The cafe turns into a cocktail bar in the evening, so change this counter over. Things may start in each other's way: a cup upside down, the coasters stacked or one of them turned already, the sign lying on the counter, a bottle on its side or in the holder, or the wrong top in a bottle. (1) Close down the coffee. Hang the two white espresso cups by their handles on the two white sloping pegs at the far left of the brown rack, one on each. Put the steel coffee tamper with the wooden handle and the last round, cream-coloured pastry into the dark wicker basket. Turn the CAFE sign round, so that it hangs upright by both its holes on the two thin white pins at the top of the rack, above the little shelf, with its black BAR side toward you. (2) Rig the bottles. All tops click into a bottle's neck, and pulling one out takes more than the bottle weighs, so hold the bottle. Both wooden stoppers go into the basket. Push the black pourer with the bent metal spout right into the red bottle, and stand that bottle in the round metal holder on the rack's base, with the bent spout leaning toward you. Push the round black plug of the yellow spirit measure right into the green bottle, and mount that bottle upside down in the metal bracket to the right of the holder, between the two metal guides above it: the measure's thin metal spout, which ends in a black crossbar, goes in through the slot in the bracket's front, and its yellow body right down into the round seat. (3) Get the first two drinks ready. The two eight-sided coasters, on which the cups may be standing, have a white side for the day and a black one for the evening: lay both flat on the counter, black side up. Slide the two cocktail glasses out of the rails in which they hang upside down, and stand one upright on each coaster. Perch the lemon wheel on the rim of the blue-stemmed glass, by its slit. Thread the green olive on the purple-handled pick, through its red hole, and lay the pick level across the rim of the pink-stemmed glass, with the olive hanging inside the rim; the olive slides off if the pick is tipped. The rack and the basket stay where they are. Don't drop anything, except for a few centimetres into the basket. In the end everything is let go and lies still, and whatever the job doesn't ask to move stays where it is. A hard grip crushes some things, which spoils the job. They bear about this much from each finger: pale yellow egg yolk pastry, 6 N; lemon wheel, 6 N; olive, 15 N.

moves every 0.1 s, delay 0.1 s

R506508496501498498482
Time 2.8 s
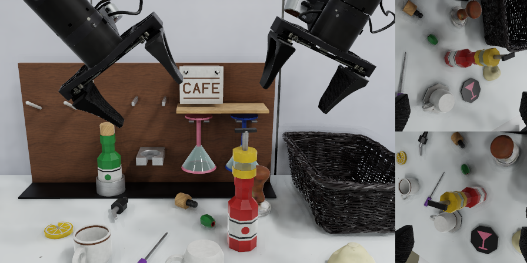C517 R535531393457589514589539524100 L485531387561576522579440488100

R513516492502495496482
R521528485507487491491
R526534481513479488500
R529540477515475487500
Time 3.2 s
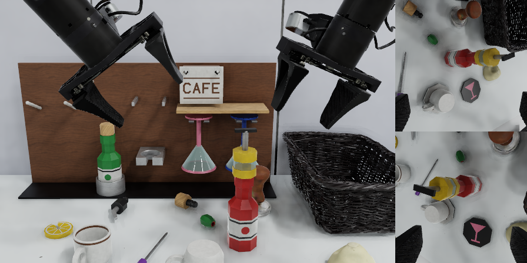C517 R537539388460591510588535532083 L485531387561576522579440488100

R529543475514474488500
R526542477511478490500
R523540480509482491500
R522538485508487491500
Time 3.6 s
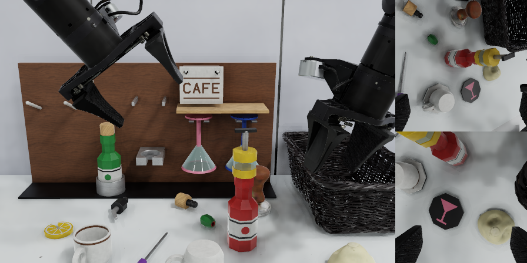C517 R546554377468594509579521558083 L485531387561576522579440488100

R521537489507490491500
R522535495508492491500
R522534499509493491500
R519533502509493492500
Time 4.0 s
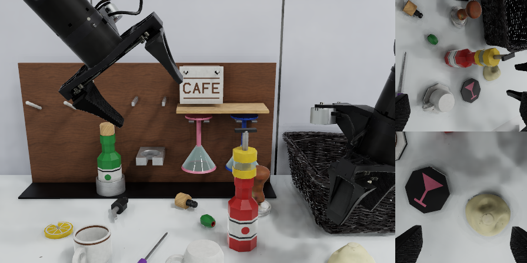C517 R552567371475596511573511567083 L485531387561576522579440488100

R516533504508494493500
R509527506505496495500
R504522507504497497500
R502512506503498498500
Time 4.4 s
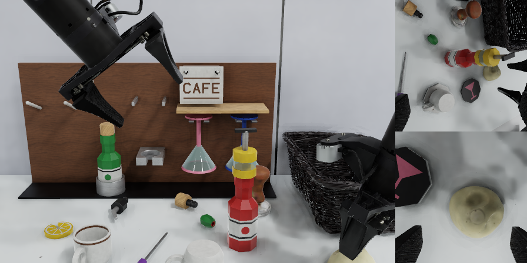C517 R556578371480597515570503572083 L485531387561576522579440488100

R502506504
R502502503
R502501503
R501501502
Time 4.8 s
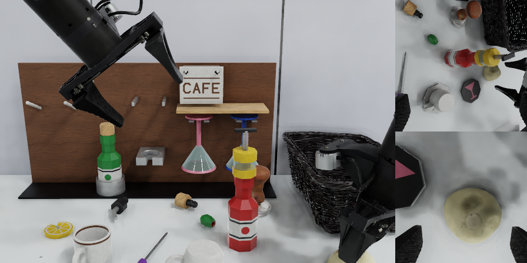C517 R556580372481597517570501572083 L485531387561576522579440488100

R501501502
R501501502
hold
hold
hold
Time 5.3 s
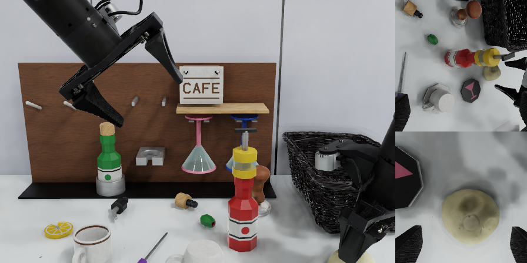C517 R556580373481597517569500572083 L485531387561576522579440488100

hold
R500508502
R499515504
R498521505
R497522505
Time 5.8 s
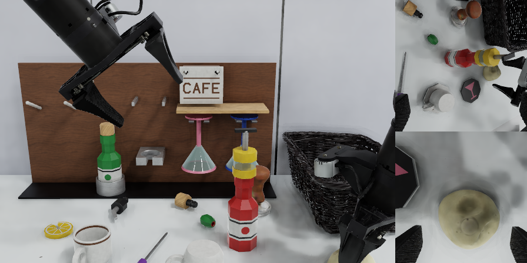C517 R556583373482597517568500574083 L485531387561576522579440488100

R496519505
R496516505
R496509503
R497503502
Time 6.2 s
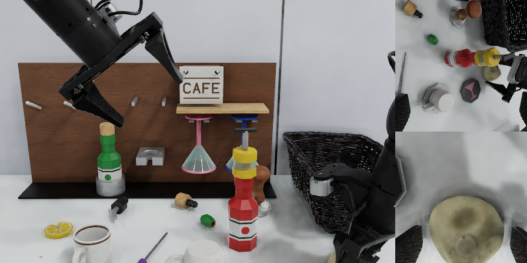C517 R556590375482597517568499574083 L485531387561576522579440488100

R498500501
hold
hold
hold
hold
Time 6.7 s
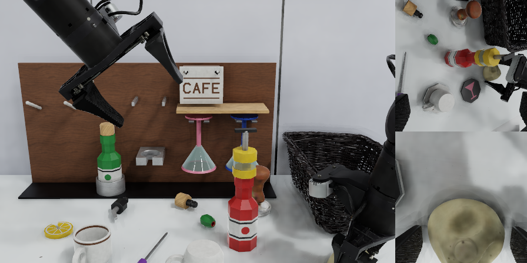C517 R556590375482597517568499573083 L485531387561576522579440488100

hold
hold
hold
R500500500499501500475
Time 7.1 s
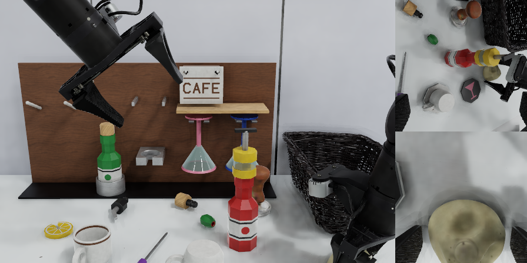C517 R555590375482597517569500573083 L485531387561576522579440488100

R500500500500501500475
R500500500500501500487
hold
hold
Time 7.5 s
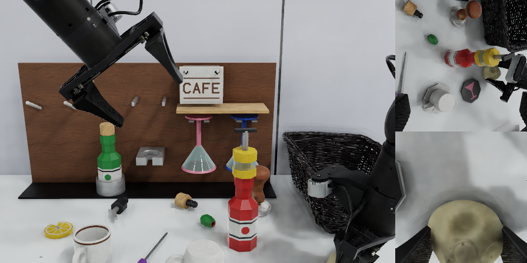C517 R555590375481597517569500573061 L485531387561576522579440488100

hold
R501489500500499500500 L505511499502499499472
R502478500 L509521499504498498472
R499467497497495499500 L514531502507495497486
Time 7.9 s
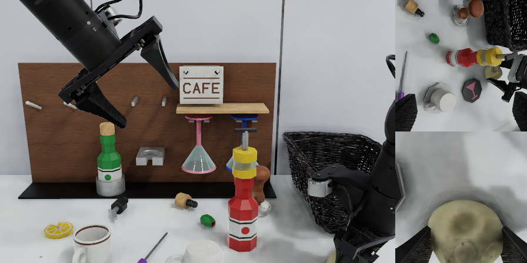C517 R555589375482597517569500572061 L485534386560577522580441488080

R496459496495491498500 L518532505510493496500
R497458494493489497500 L518531507513489498500
R500460492491488496500 L517530509515486500500
R506460491491490496500 L510529508517482504500
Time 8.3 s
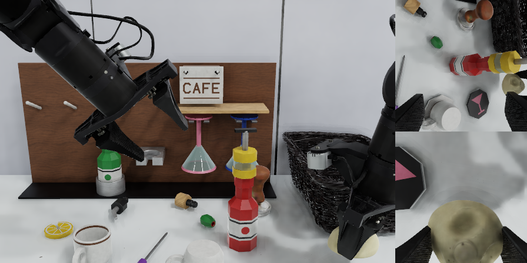C517 R554578374482598510563504578061 L490546386559573533580440490073

R512459491491492497500 L504529506518478507500
R517460495493496498500 L487532498517476514500
R520462499495499498500 L472535490515475520500
R521466505498501499500 L457537484511477526500
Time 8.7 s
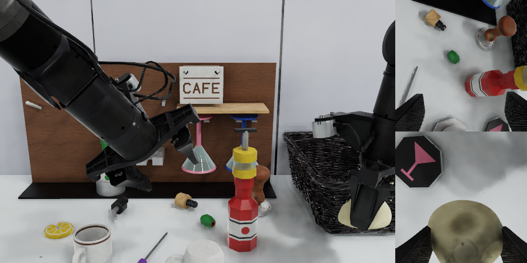C517 R557567372484599499558510581061 L491558385541570558587450498073

R522469510500503500500 L449537481507479529500
R522473518503504501500 L445534479504482530500
R521475525505505501500 L445530479502485530500
R519479533508506501500 L454523484502489525500
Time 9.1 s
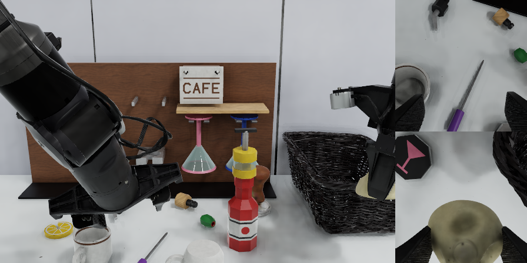C517 R564559377484599501562510578061 L475571378505573568596479516073

R517483538509506501500 L462518490502492521500
R514488543510506501500 L476514500501495513500
R512490546511505501500 L486512507501497507500
R509492552513505501500 L493507507501499503500
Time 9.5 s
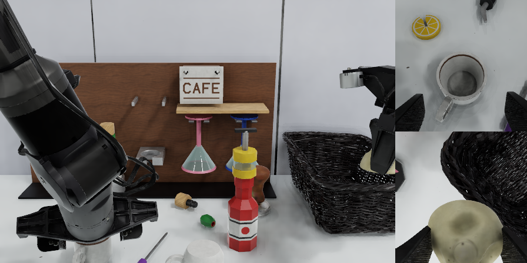C517 R569555389484598510567504574061 L464577375484572568597500523073

R507494555513505500500 L497501506
R503497555513504500500 L500497505
R500500555512503500500 L500497504
R498504550510501500500 L500497503
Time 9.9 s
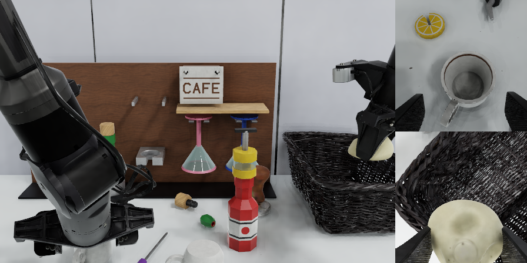C517 R570556406484596523571495571061 L463579376482572567597502524073

R496507545508500500500 L500497503
R494511535504499500500 L500498503
R494513529 L500498503
R494515519499498501500 L501499502
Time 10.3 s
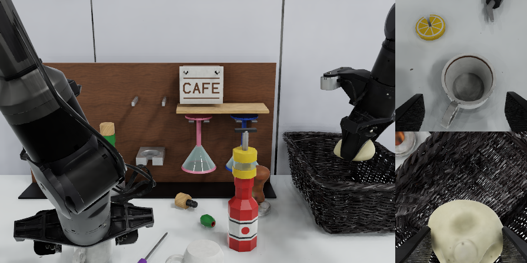C517 R569562419484595528571491570061 L463579376482571568597502524073

R495517511496498501500 L501499501
R497527503493497502500
R498537496489497502500
R498539496492497502500
